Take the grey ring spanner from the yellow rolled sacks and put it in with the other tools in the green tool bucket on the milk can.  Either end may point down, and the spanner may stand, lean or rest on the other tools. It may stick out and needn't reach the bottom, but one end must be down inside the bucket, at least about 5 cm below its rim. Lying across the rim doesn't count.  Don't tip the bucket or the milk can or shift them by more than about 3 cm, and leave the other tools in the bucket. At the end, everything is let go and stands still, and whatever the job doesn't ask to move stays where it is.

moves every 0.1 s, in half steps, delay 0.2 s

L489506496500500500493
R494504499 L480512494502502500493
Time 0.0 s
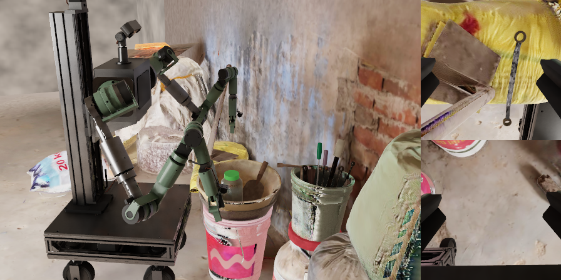C521 R509696577527596499487502401078e445679567 L532695802501600498489498401077e489672824

R494504499 L456530484502504500490
R496502499 L434542477500504500494e443528520
L417552472502504502491e428532527
L409560471502506502494
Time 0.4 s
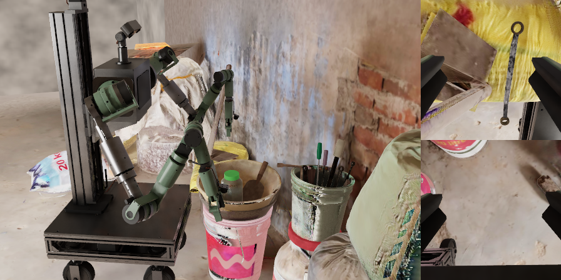C521 R509696577527596499487502401077e446679567 L524700800501600498489498401066e483676824

L409564471502508502491
L411566473502506502495
L436568484502504502491
L460568496500502500494
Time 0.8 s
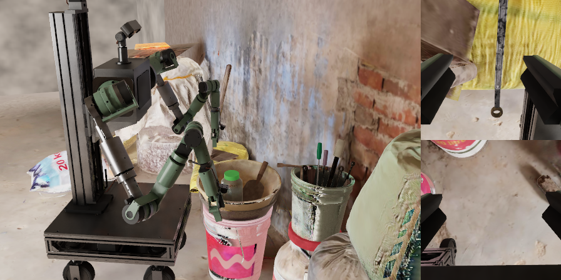C521 R509696577527596499487502401077e445679567 L505713793500600500485500401055e465683827

L478548502500502500490
L489530504502502502495
L498514502
hold
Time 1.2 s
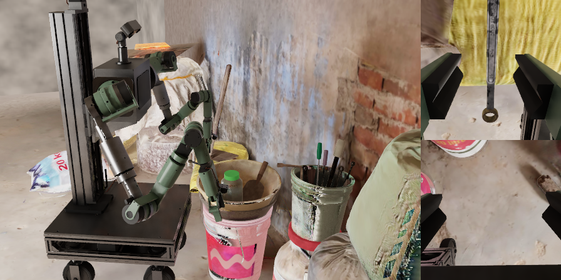C521 R509696577527596499487502401077e445679567 L497724792499600499485499401043e450686831

hold
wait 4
L498514498
L498528498
L494540499500502498494
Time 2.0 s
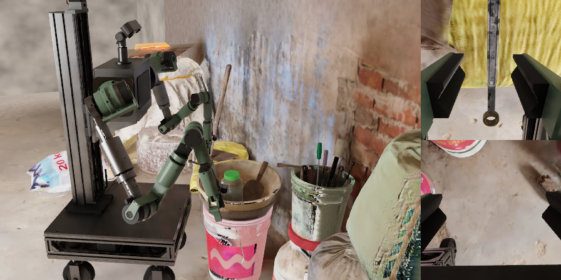C521 R509696577527596499487502401077e445679567 L497726792500600500484500401041e449686832

L493548497500502498494
L494542499500500500493
L494534501
L496522501e482504493
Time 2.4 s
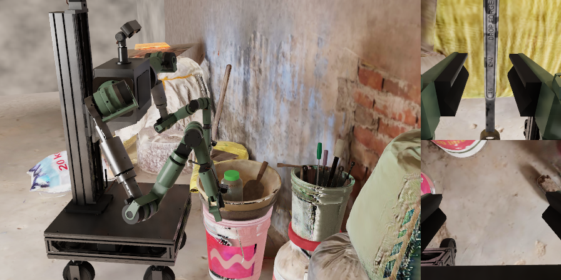C521 R509696577527596499487502401077e445679567 L496735791501600500483500401035e443686835

L498512500e487506488
L500506498500500500467
L500502500500500500467
L498500500500500502478
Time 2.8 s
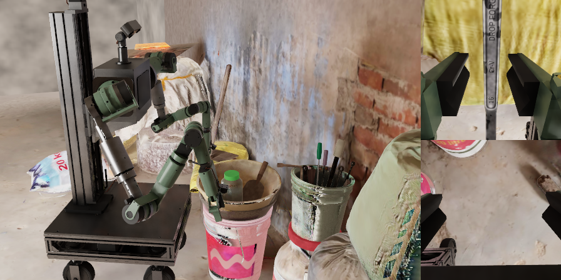C521 R509696577527596499487502401077e445679567 L496738791501600500483500401028e440686834

L498496500500500500487
L500496500500500500487
L500500500500500500487
hold
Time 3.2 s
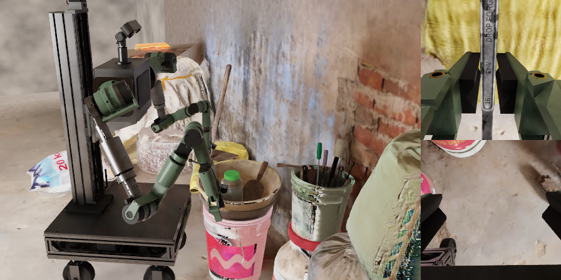C521 R509696577527596499487502401077e445679567 L496738791501600500483500401013e440686834

hold
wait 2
R503498505502498498500 L500486500
R508494509 L500472500
R518488517503494495494 L513444491500502498490
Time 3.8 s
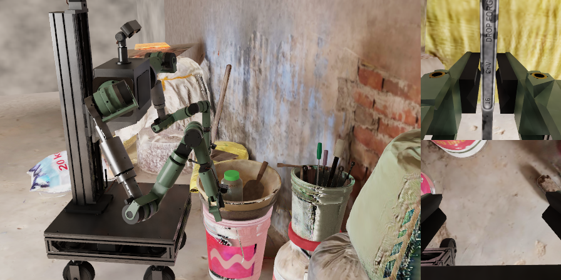C521 R509696577527596499487503401077e446679567 L495737792500600500483500401013e441686834

R526482527506492491494 L523420483499504496490
R534474538509488486493e509494496 L547416462496506493490
R540468545511486484500e513492495 L566418444496508489490
R542460549511484484500 L572424430494510483490e586492430
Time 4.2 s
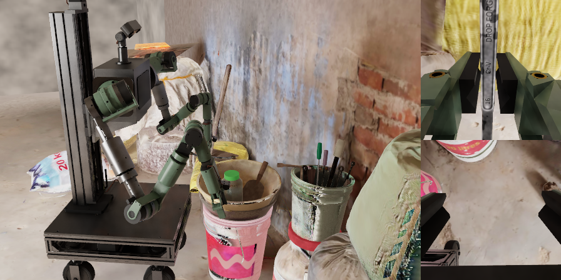C521 R513694582531595504492507401072e447679568 L498725789502600500481500402013e450686829

R543456553511484482500 L570432423494512479490e572488434
R540452555511484482495 L567438415493514477490
R536452556513484481495 L566440411493516475490
R534448556513484481494 L561442408491518473490
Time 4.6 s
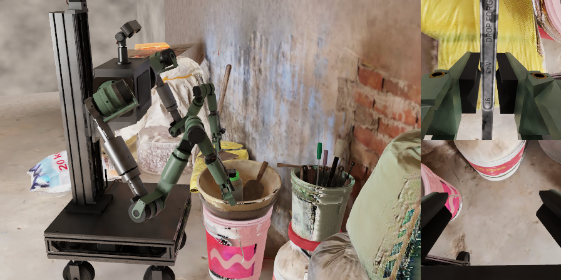C521 R522685593542589516505515401070e451678570 L513709774514599495473499404013e468684815

R531448555511484484500e522492510 L558444405490520471490
R529446555511484482500e522490508 L552446404492520471490
R525444554511484482500 L550444402492520469490
R521442553513484483495 L545444399489520467490
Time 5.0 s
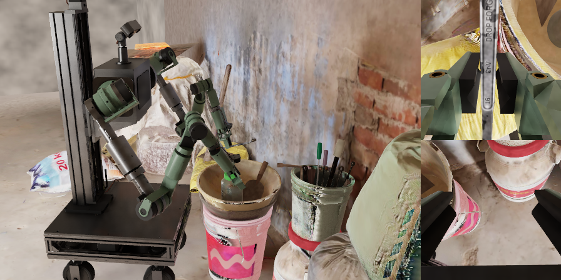C521 R529673605552581529520522404064e456676574 L526697754533593485460500408013e478681807

R519440553513484483495 L541444398489520467490e514492471
R517440554511486484494 L537442399490520469490e514490469
R513438553511486482500 L534442397490520469490
R510436551511484482500 L534444397492520469490
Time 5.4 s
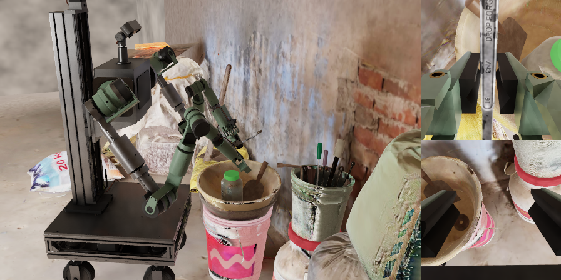C521 R533661616557570542534526410059e461675578 L535685732551581472447505415013e483678801

R508434551511484484500e522488510 L532446396492520469490
R504434550511484484495e522486510 L528444394490520469490
R500434549511484484495 L524444395490520471490
R497434547511486484494 L518442394492520469490
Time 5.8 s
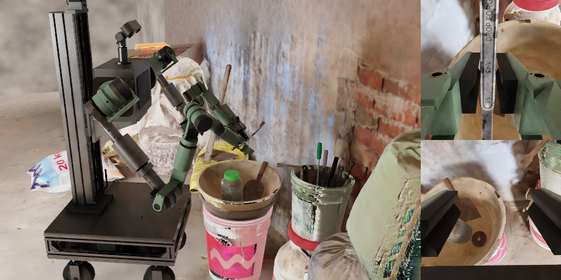C521 R535647628560558554548528417058e466672582 L543673710563566458436513424013e487675796

R497432546511486482500 L511440392492520469490
R493440538509486484500 L503442393490520469490
R492448532508488488500 L497442394490520469490
R493460526506492491495 L492452412493518473490
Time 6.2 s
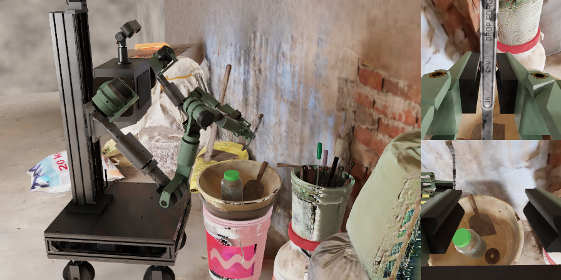C521 R534633638560546565560527425052e470670587 L546661686568547444430523433013e491672792

R494466522506494491495 L489458427493516477490e520482490
R496478513505494495495e503496493 L492472451495510485490e521482494
R498488509e502496487 L496482470498506490490
R500494502 L500492488
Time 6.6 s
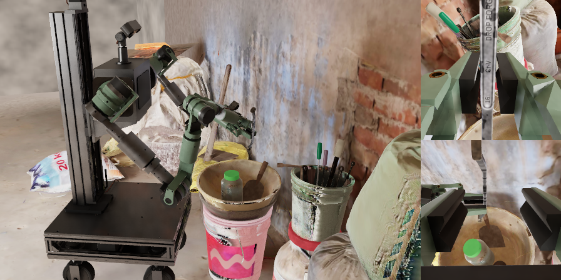C521 R533624643559538571567526431047e473668589 L544651668568531433426533441014e494669788

hold
hold
hold
R508504511
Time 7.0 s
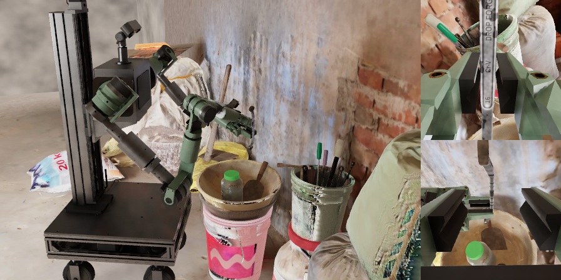C521 R533623644558538572568526431047e473668589 L544650665567528432427535442014e495668788

R516510521
R530518539500500498489
R544524554500500498489
R539524551500500500483
R531522541500500500492
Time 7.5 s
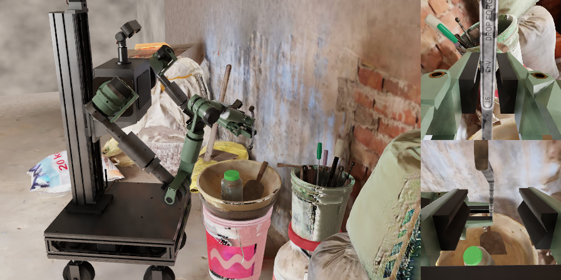C521 R538625650559537572568525431039e472669592 L544650665567528432427535442014e495668788

R520514527500500500491
R511508516
R505504507500500500475
R502502502500500500477
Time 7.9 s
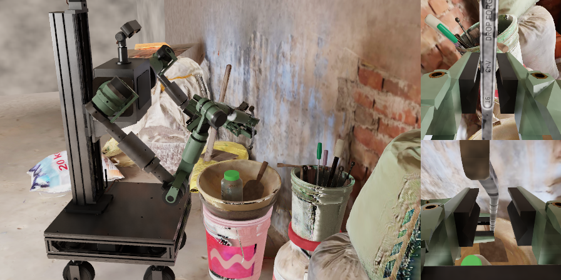C521 R544629657559537572568525431024e470671597 L544650665567528432427535442014e495668788

R502500500500500500488
R500500500500500498493
R500500500500500498493
R500500500500500498493
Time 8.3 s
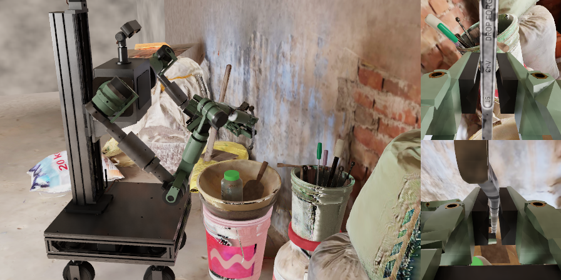C521 R544630658559537572568526431008e470671598 L545650666568528432427535442014e495668788

hold
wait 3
L500500500500500500517
L500500500500500500517
L500500500500500500515
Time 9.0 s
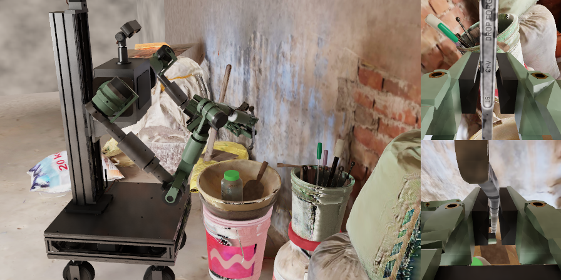C521 R544630658559537572568526431008e469672598 L545650666568528432427535442014e495668788

L500502500500500500505
hold
hold
hold
